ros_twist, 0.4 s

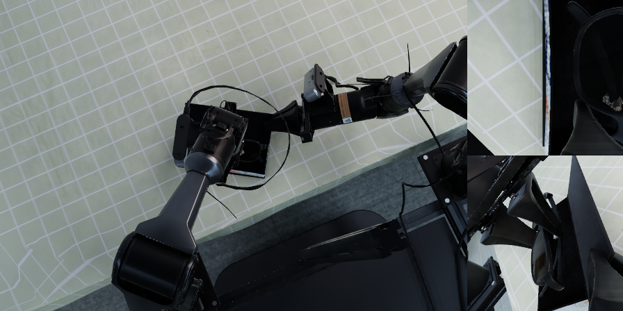R 211 15 69, 25 92 -30, 63 -39 -68, 2. L 201 110 64, 6 -4 -100, 86 -51 8, 27. Camera -15 187 1172, 17 -7 -98, -40 -92 0

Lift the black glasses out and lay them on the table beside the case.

right_twist: {linear: {x: 0.000, y: 0.000, z: 0.000}, angular: {x: 0.00, y: 0.00, z: 0.00}}
right_gripper: {position: 0.000}
left_twist: {linear: {x: 0.025, y: 0.042, z: 0.027}, angular: {x: 0.00, y: 0.00, z: 0.00}}
left_gripper: {position: 0.022}
